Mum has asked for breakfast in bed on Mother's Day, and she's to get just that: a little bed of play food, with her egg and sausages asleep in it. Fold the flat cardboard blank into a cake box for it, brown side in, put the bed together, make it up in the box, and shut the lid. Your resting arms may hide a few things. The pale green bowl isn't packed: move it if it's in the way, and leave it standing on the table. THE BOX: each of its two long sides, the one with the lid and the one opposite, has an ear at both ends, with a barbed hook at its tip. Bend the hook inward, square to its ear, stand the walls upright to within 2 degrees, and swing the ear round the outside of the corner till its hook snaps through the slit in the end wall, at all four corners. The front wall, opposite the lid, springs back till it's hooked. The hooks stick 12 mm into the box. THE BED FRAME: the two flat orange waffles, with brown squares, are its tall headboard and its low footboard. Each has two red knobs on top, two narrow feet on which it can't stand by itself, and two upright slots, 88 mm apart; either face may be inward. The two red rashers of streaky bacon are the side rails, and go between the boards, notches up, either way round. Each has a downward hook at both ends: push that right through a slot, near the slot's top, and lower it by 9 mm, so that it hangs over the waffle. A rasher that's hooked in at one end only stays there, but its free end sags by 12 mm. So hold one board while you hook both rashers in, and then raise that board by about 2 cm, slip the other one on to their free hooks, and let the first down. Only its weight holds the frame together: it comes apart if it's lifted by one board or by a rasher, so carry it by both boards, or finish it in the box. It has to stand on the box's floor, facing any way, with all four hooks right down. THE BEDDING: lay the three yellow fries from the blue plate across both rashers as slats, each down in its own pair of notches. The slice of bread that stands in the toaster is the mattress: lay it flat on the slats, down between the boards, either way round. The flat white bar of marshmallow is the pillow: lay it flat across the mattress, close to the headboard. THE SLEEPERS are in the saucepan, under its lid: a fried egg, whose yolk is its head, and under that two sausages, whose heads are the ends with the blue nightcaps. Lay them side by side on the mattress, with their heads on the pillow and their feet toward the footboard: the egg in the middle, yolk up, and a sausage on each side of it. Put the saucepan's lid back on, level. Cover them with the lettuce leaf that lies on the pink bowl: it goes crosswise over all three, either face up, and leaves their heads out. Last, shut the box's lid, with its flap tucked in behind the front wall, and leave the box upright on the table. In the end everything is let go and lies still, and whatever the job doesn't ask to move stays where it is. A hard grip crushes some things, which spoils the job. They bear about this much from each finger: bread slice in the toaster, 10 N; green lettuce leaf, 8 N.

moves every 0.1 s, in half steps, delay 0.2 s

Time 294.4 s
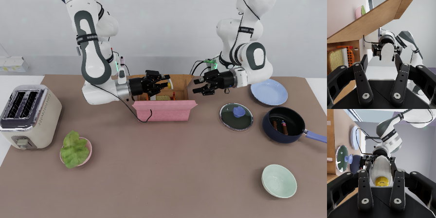C554 R509663406596500527498400507040e413596481 L536667399403506476493400500058e611590509

R468508514466472490490 L586504502500512470500
R468508514466472490490 L588506496498510468500
R468508516466472490490 L588510494498508466500
R468508516466472490490 L590512492500508464500
R468508520464470490490 L590514492500506464500
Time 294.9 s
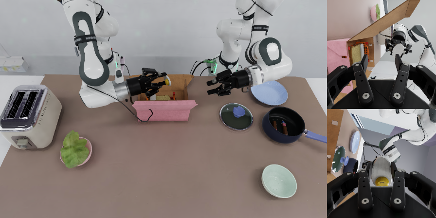C554 R506663409592502539491404527040e412597478 L554670399405526482473404501058e613590512

R468508520466470490490 L590516490500506464500
R468508520466470490490 L590518490500506464474
R468508520466470490490 L592520490502506462474
R468508520466470490490 L590522490502506464475
R468508520466470490490 L592522488502506462491
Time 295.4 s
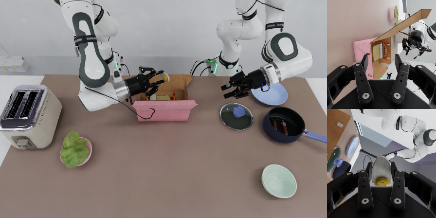C554 R503663412587505550481412543040e412598476 L571673395413546484453412502042e614590512

R468508522466470490490 L594526488502506462500
R468508522468470490490 L592528486504504464500
R470510522468468490490 L594528484504504464500
R470510522468468488490 L596530484504506462500
R472512522468468490490 L594528486504506462500
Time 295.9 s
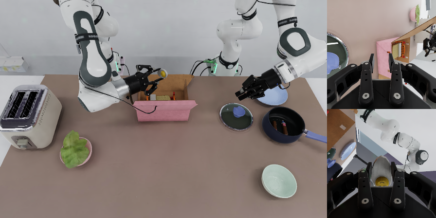C554 R500663416581510558471422555040e412599475 L586676393424563485436423503032e614590512

R474512522468468490490 L596526484506506462500
R474512522468466490490 L598526486506506462500
R474510522468468490490 L596526486506504464500
R474510520468466490490 L598526486506504464500
R474512520468466490490 L600528486506504462500
